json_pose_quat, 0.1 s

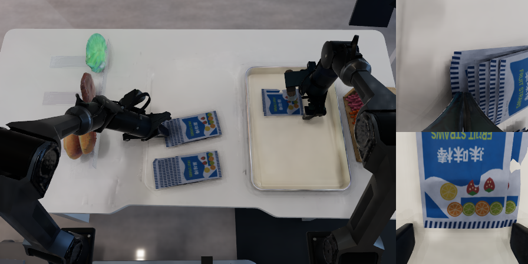R 395 -281 23, -3 6 -100, 100 1 -3, 84. L 301 107 19, 12 -56 -82, 18 -80 57, 0. Camera -25 -1 857, 36 2 -93, 1 -100 -1
{"right": {"position": [0.395, -0.281, 0.023], "rotation": [0.029, -0.702, -0.712, -0.011], "gripper": 0.084}, "left": {"position": [0.301, 0.107, 0.019], "rotation": [0.299, 0.948, 0.103, 0.032], "gripper": 0.000}}

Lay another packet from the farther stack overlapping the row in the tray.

{"right": {"position": [0.390, -0.259, 0.047], "rotation": [0.033, -0.695, -0.718, -0.013], "gripper": 0.086}, "left": {"position": [0.299, 0.106, 0.017], "rotation": [0.290, 0.952, 0.099, 0.027]}}
